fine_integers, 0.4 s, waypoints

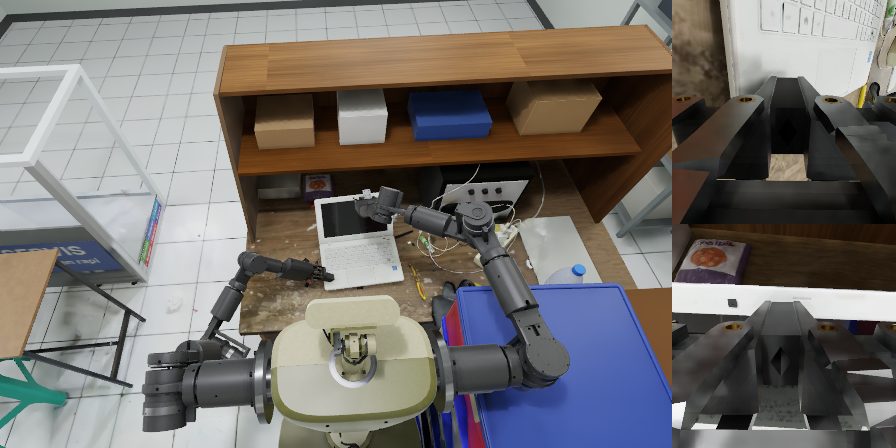R 705 -100 174, 73 8 -68, 11 -99 0, 0. L 450 44 42, 8 -77 -64, 6 -63 77, 0. Camera -192 29 1349, 56 -1 -83, -5 -100 -2
70454,-9951,17381,-28341,-1642,-12462,0,45042,4393,4228,22583,1112,576,0

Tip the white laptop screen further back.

69419,-9837,18336,-28286,-1682,-12536,1537,45051,4354,5006,22573,1120,578,1500
